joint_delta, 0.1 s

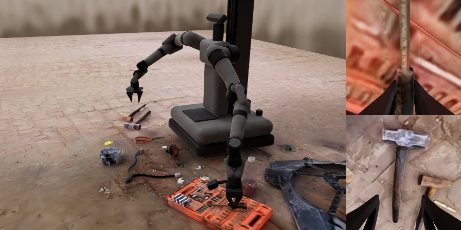R joints -24 82 -40 -103 7 35 -53, 363 -449 187, 0 -1 -100, 84 -54 0, 50. L joints -5 57 -4 -42 -10 9 -53, 220 659 41, 0 7 -100, -47 -88 -6, 20. Camera 868 1701 882, -32 -88 -34, -94 34 0

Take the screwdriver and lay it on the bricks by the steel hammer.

R500500500500500500500502 L501503493499511499510480
